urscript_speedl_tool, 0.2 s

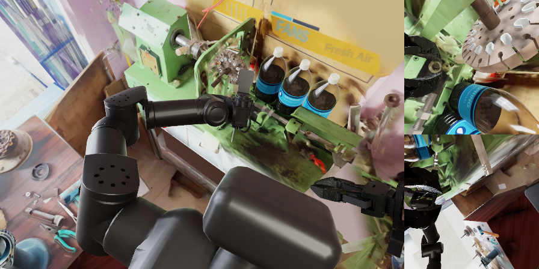R 309 705 244, -72 54 43, -69 -49 -54, 26. L 152 856 637, 14 70 70, 98 0 -20, 26. Camera 1067, 0 87 49, 100 0 0

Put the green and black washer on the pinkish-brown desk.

speedl(in_tool([0.000, 0.000, 0.000, 0.00, 0.00, 0.00]), a=5) # right
rq_move(185) # right
speedl(in_tool([-0.033, -0.003, -0.151, -0.33, 0.17, 0.49]), a=5) # left
rq_move(213) # left
